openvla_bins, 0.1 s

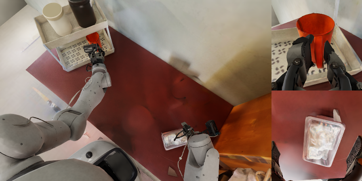R 266 223 835, 9 2 100, 38 92 -5, 119. L -243 -270 990, -23 -89 38, 97 -22 7, 16. Camera 966, 0 -31 -95

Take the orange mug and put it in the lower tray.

128 132 139 126 126 135 241 128 128 128 128 128 128 59
